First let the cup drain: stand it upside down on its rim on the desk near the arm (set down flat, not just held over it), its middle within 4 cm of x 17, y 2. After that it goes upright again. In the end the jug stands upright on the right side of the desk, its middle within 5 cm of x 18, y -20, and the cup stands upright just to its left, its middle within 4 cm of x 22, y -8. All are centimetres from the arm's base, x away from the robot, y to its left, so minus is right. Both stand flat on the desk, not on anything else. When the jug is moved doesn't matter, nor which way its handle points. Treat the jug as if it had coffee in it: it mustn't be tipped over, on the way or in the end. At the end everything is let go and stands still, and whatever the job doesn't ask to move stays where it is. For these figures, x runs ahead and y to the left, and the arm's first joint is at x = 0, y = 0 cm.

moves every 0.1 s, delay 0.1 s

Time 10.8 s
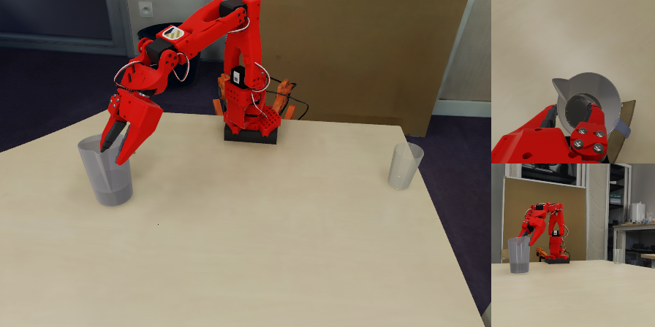C538 R452601376460582460570499429030

R518474496498493502500
R524482486497488503500
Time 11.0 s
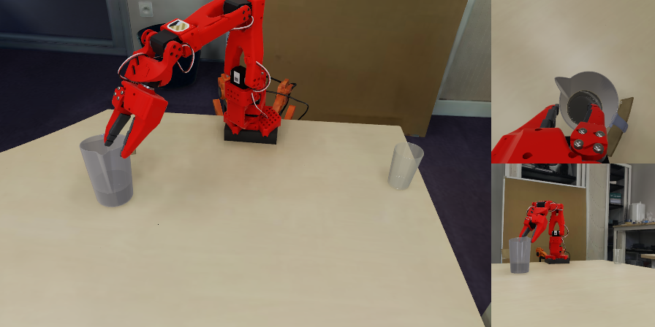C538 R455597376461582459572499431030

R527490477496485504500
R520496483497489502500
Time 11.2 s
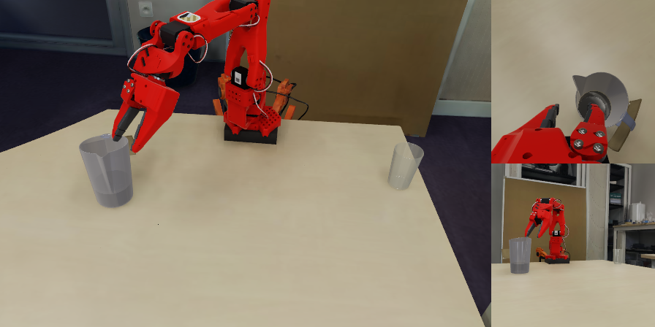C538 R461594371464580452580499440030

R520499485497489502507
R526499480496486503507
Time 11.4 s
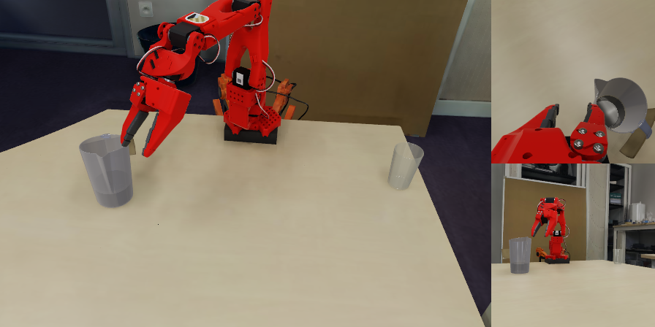C538 R463593369466580450582500443031

R523500484497488502505
R523500486497488502505
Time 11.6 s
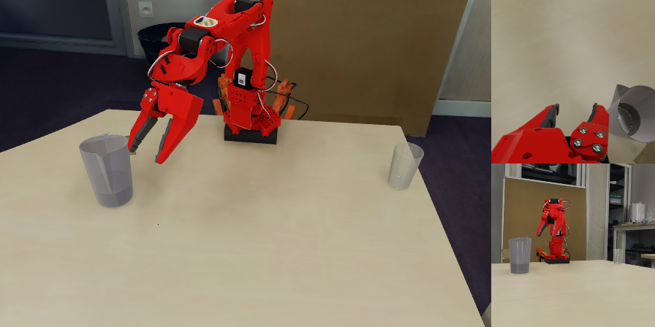C538 R469594365470578445588500452037

R530500483496485503500
R526500486497487502500
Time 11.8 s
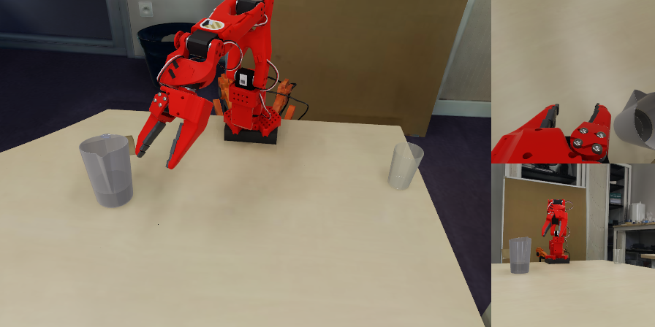C538 R475594361475576440592500461040

R526500489498487502500
R532499487496485502500
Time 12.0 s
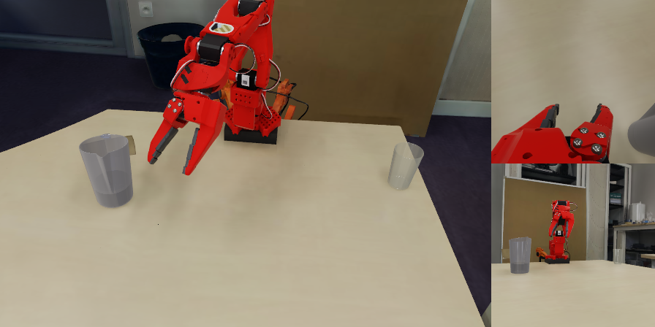C538 R479594359478575437595500468041

R527499490497487502500
R527499495497488502508
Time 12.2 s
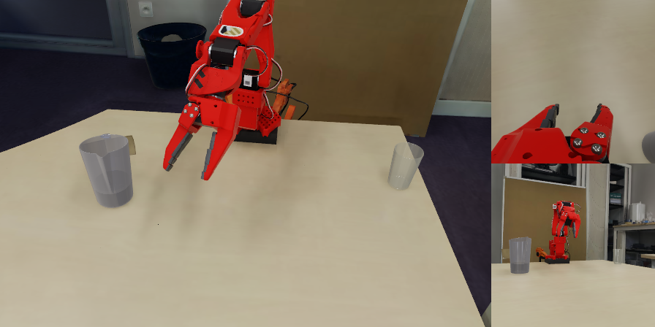C538 R485594356484573434597501477041

R534498497496486501508
R530498498497487501505
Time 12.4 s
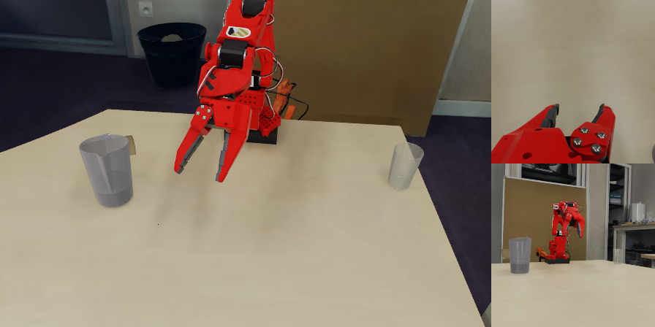C538 R489593355488572432599501484045

R528496506497488500508
R532494512496487500507
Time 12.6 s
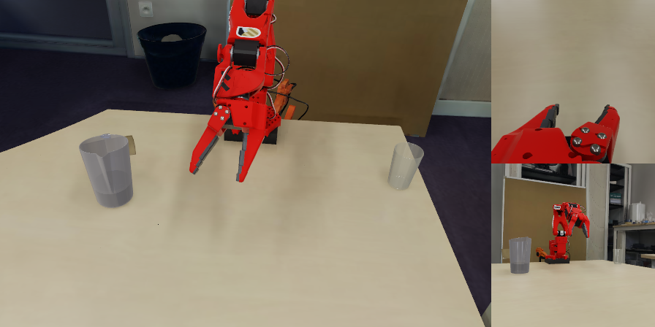C538 R496593356495570429600501494050

R533494514497487499505
R530495517498487499508
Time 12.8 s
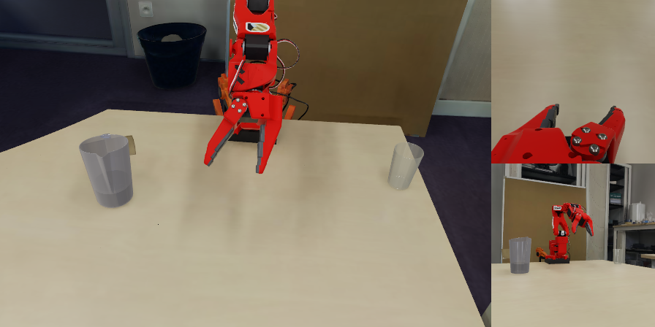C538 R502591357500568426600501501054

R530495521498486499507
R527496521499488498505
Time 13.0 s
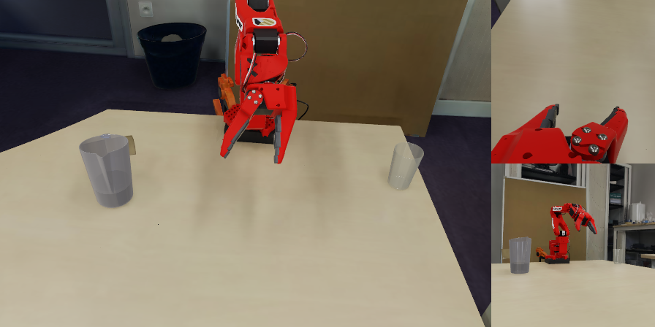C538 R509589362509565425599502514060

R525496523499488498508
R525494527498486498507
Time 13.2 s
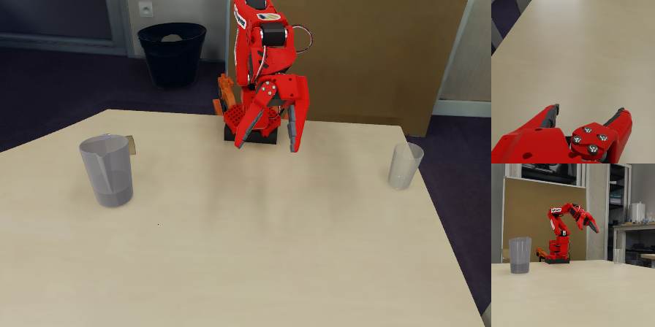C538 R514588366517564425598500522063

R520495523498488498505
R518496525499488498508
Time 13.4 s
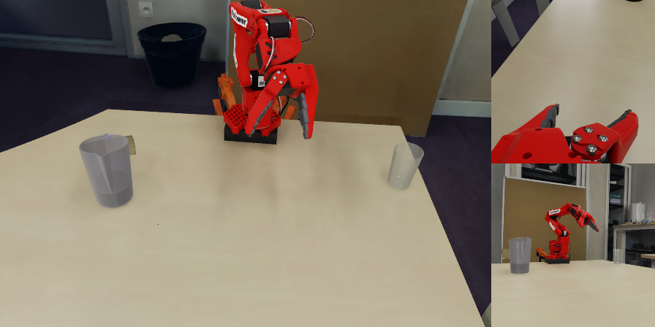C538 R519586371524562425595500531068

R519495529499485498508
R515495523498488498505
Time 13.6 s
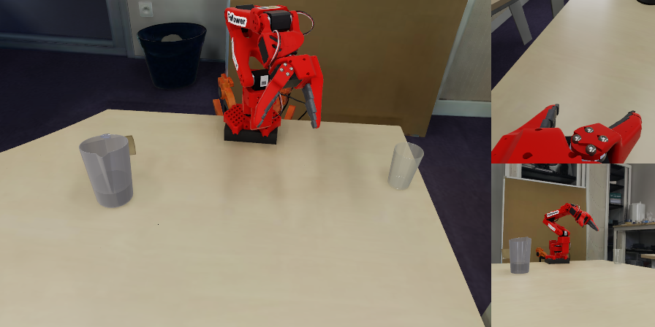C538 R522585375530562427593499538072

R514497524498487497507
R516498529498484497506
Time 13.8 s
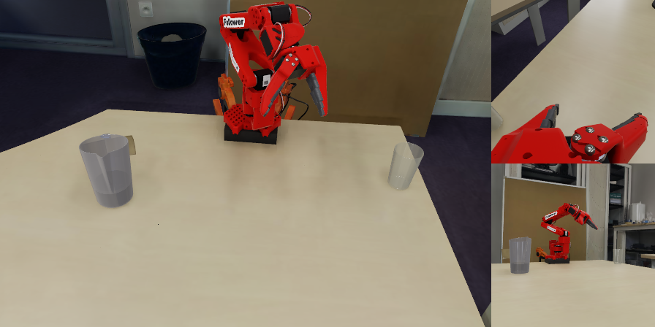C538 R525584379537560429589498546076

R521507521496483495506
R525517510493484494500
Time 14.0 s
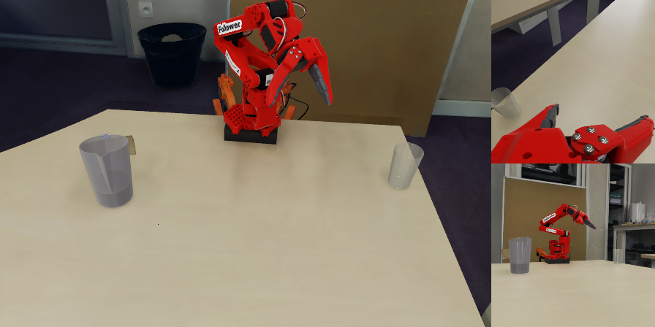C538 R529585386549557434581497558081

R528523504492485494500
R528524502492486494500
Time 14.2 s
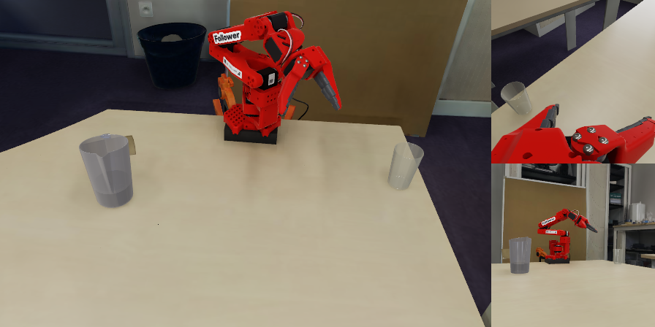C538 R534588386556552436576497565082

R519519502495490496500
R520519504495490496500
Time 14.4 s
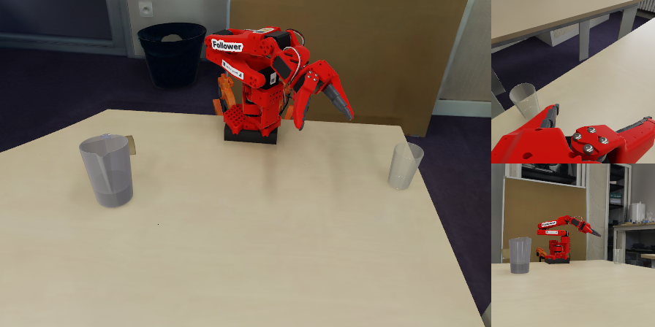C538 R539593386565546439570497572082

R526521505493488494500
R519522506496490497500
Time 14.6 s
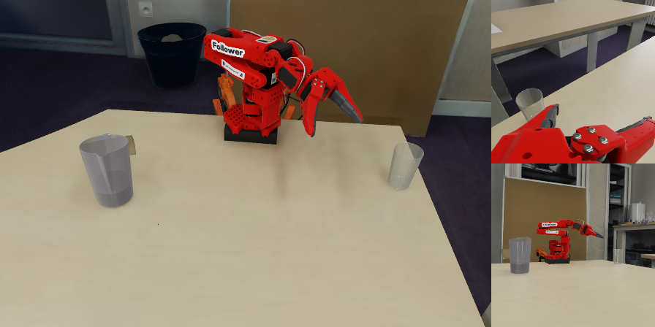C538 R545595386573535441564497577082

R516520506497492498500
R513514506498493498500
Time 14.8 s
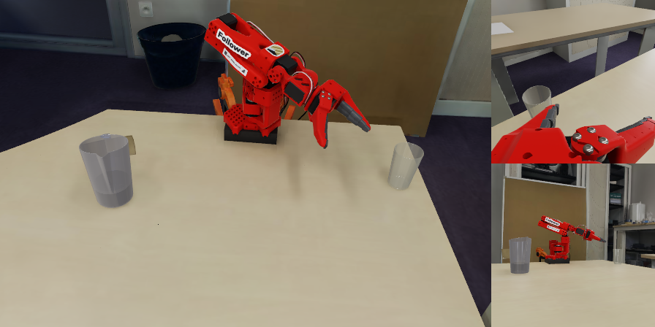C538 R549598387576532444560497580082

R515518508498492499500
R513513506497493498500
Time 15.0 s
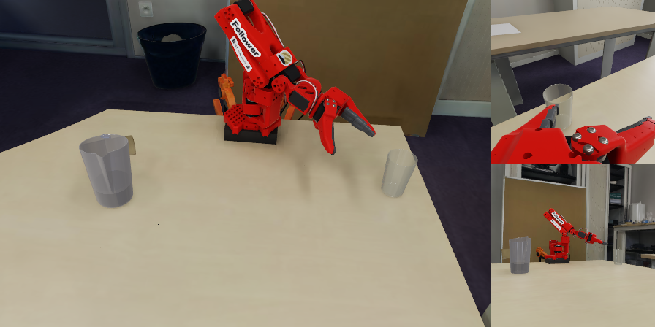C538 R550601388578532446557497582082

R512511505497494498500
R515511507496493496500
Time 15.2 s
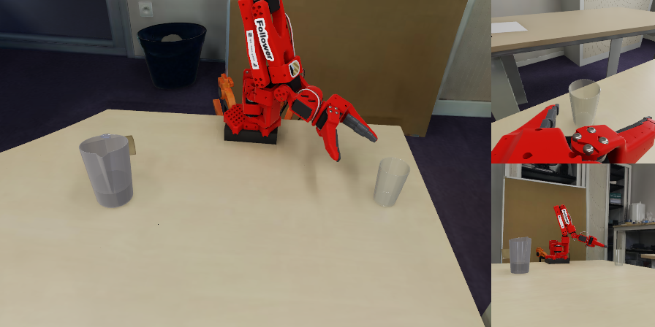C538 R553604389581530449554498584082

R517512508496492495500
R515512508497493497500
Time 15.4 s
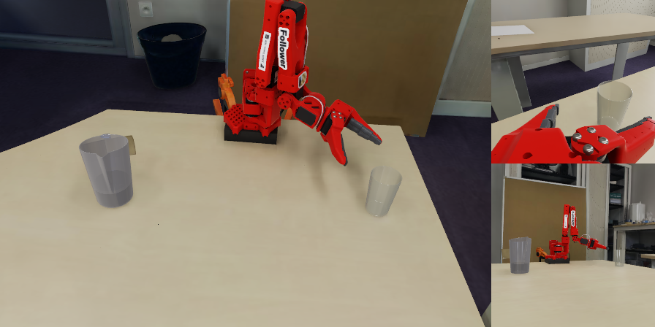C538 R555606390584526452550498586082

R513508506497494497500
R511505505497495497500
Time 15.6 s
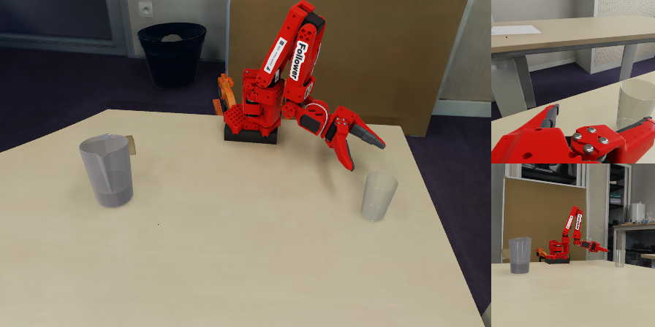C538 R558609391586524455547499588082

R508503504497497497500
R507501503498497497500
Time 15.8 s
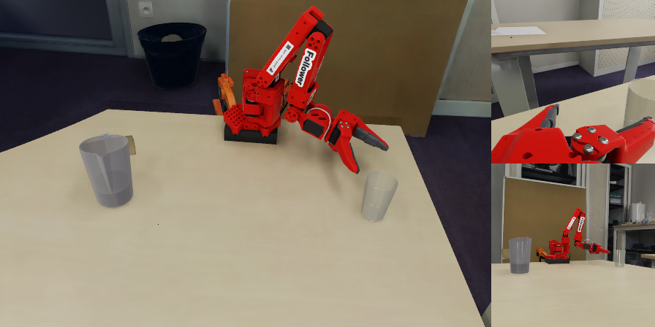C538 R560610392587522456545499589082

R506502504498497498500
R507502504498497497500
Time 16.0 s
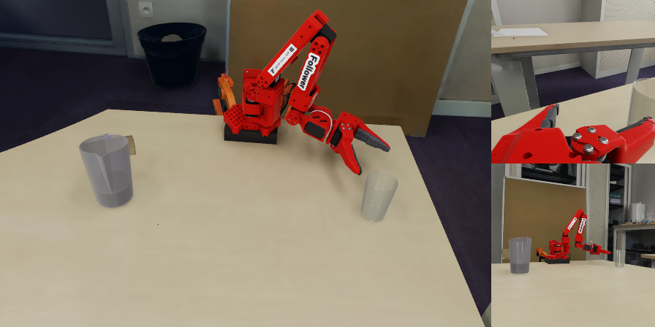C538 R561611392588521457544500590082

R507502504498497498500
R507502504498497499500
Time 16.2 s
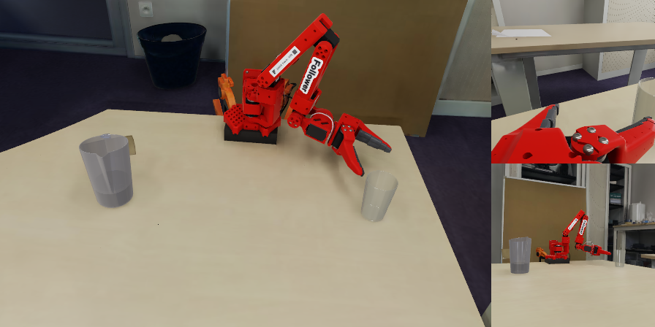C538 R562611393589520459542500591082

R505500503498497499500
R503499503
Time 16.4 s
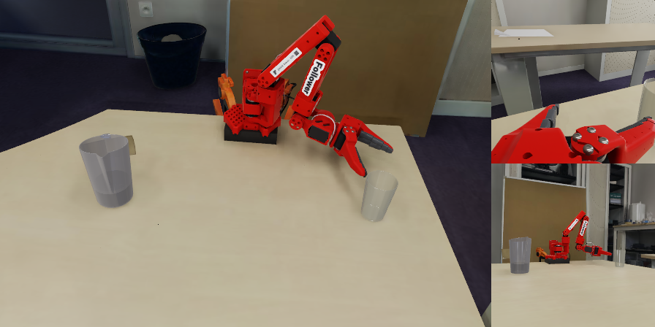C538 R563612393589519460541500591082

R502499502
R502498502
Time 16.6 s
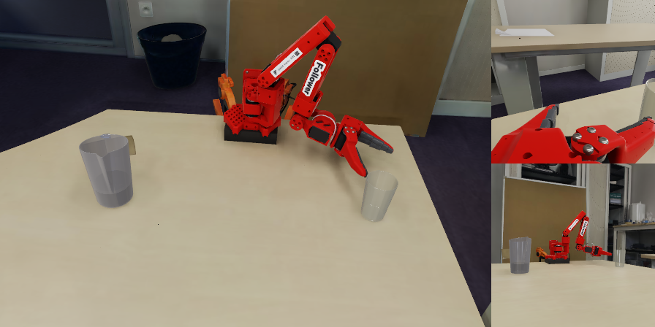C538 R563612393590519460541500591082

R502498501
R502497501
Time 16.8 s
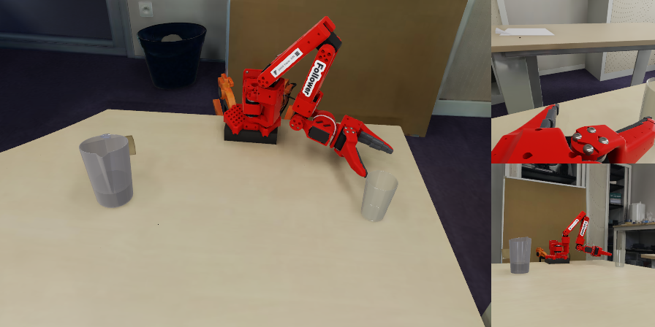C538 R563612393590519460541501591082

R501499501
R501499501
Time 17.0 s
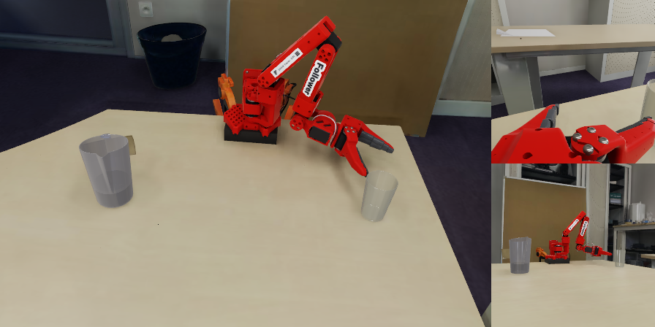C538 R563612394590519460540501592082

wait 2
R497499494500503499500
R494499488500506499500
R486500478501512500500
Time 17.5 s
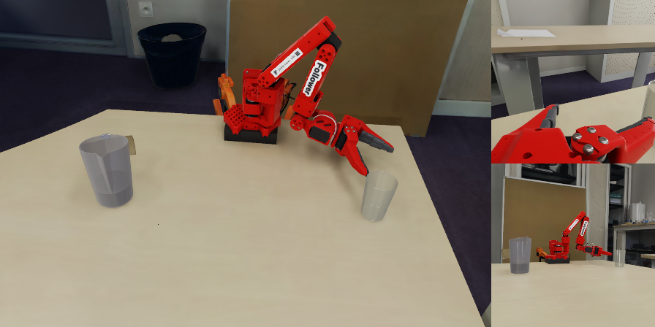C538 R563612393590519460540501591082

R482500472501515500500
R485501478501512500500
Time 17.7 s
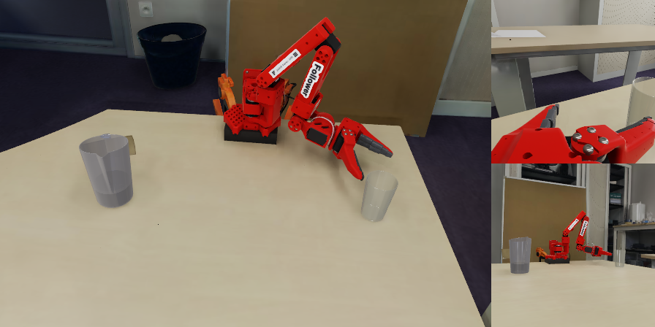C538 R560612388585518451550501587082

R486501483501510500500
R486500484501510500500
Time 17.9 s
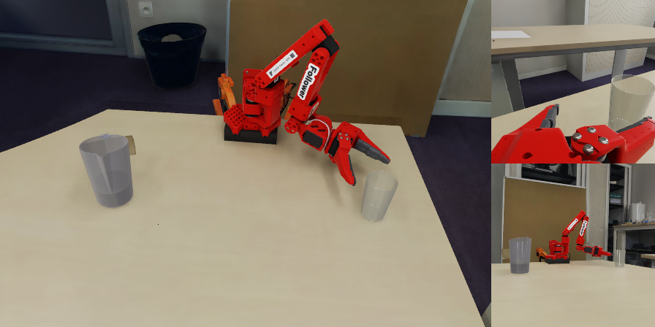C538 R558612385583518447553501585082

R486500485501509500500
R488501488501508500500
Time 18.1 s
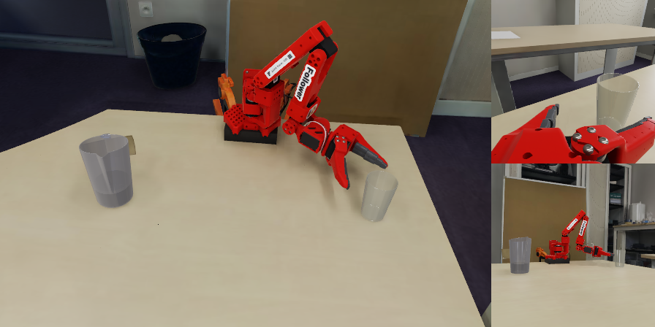C538 R556612382579518442559501581082

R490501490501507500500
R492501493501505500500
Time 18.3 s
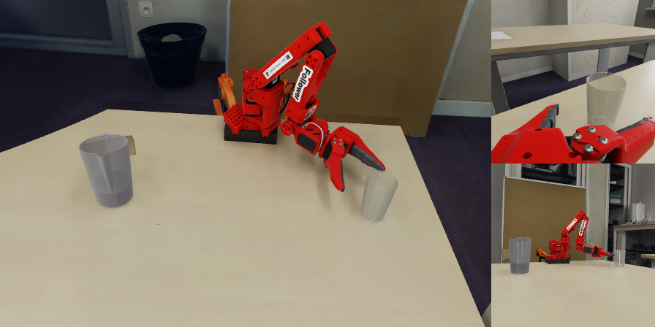C538 R554612380578518440561501579082

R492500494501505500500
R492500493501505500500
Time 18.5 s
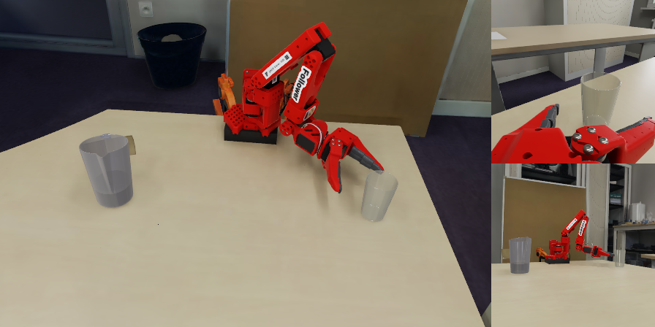C538 R553612379576518438563501577082

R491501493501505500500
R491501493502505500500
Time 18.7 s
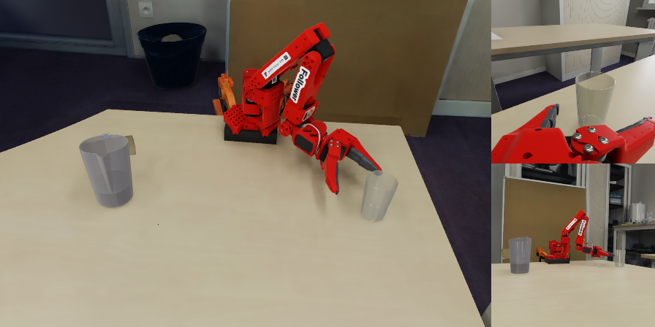C538 R552612378575518436565501576082

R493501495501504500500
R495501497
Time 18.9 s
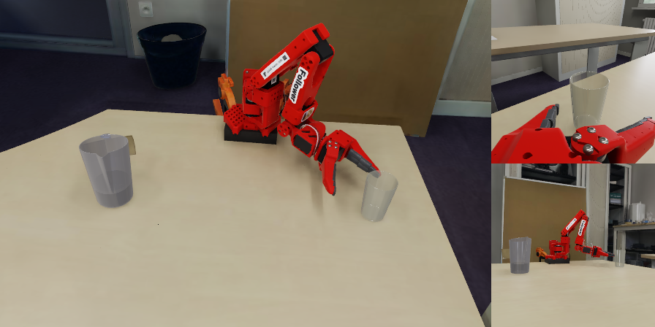C538 R552612377573518435566501575082

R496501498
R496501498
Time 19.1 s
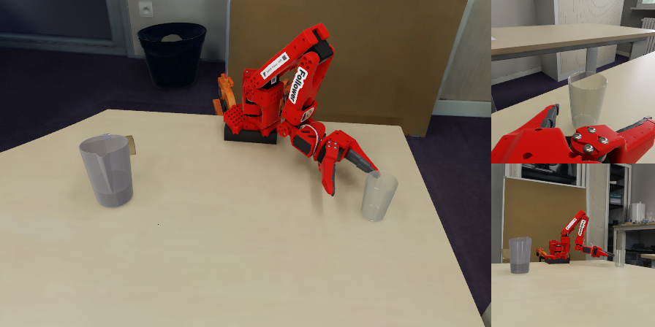C538 R551612377573518434567501574082

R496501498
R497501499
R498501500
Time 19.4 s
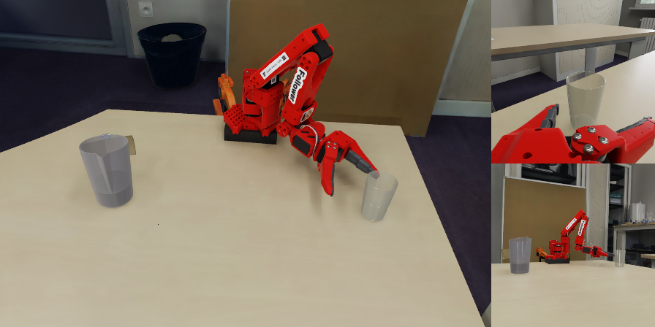C538 R551612376573518434567501574082

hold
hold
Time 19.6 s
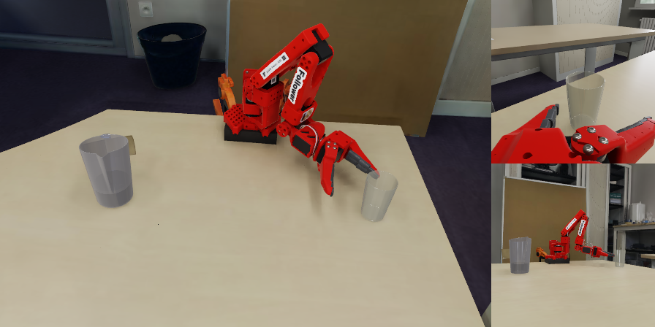C538 R551612376572518434567501574082

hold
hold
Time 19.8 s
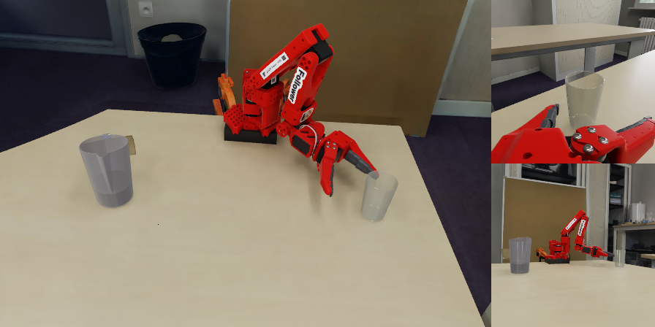C538 R551612376572518433568501574082

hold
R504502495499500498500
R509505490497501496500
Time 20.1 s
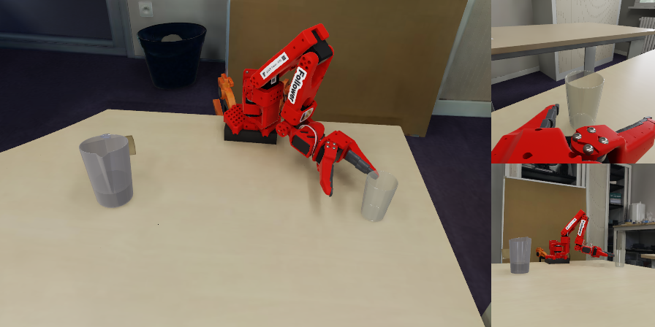C538 R551612376572519433568501574082

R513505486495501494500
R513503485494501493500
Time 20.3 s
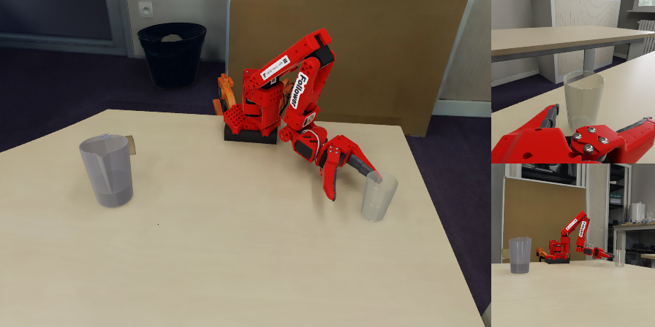C538 R552613374572515433568501573082

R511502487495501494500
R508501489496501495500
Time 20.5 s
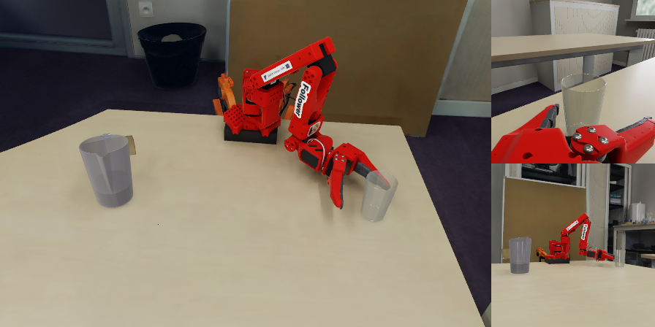C538 R555614371573508432569501573082

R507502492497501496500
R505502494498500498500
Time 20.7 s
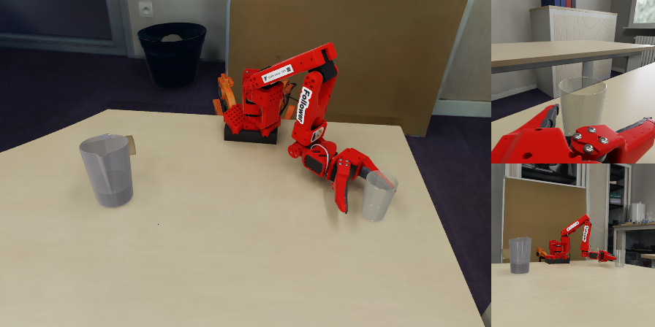C538 R556614369572504431569501572082

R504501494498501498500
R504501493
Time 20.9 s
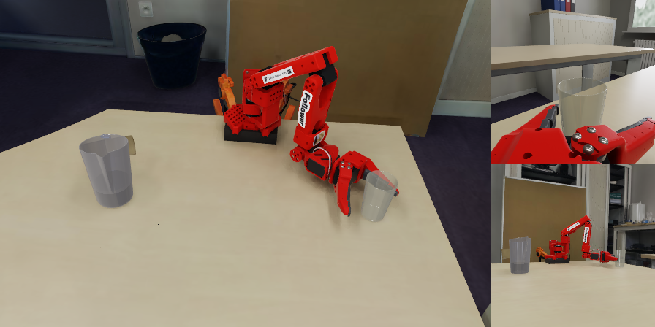C538 R557614369572502431569501572082

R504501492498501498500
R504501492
